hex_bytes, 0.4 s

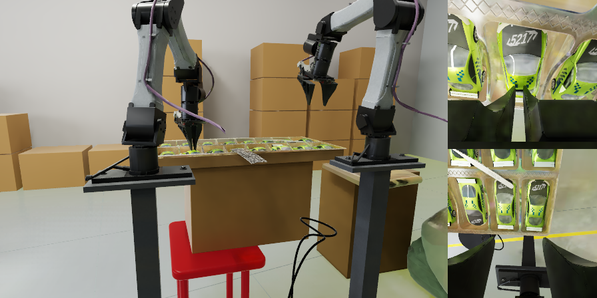R 336 11 1003, -12 94 31, 97 5 23, 61. L -104 153 881, -2 100 -2, 92 3 38, 9. Camera 181, 0 18 98, 100 0 0

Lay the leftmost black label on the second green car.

8008008008008008004D880C7FA805807816808EE3
